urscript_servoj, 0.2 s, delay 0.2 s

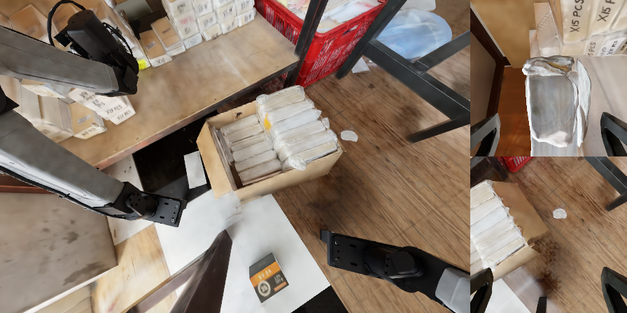R joints -14 76 98 -83 -7 -10, 277 -367 323, 49 1 -87, -3 -100 -2, 98. L joints 14 113 57 55 -67 90, 400 581 203, 16 99 -1, -2 0 -100, 92. Camera 85 16 446, 28 14 -95, 19 -98 -9
servoj([-0.2391, 1.3330, 1.7097, -1.4461, -0.1211, -0.1783]) # right
rq_move(0) # right
servoj([0.2472, 1.9737, 1.0003, 0.9577, -1.1644, 1.5785]) # left
rq_move(17) # left

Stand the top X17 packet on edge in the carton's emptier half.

servoj([0.2783, 2.0116, 1.0330, 0.9666, -1.1079, 1.5800]) # left
rq_move(20) # left
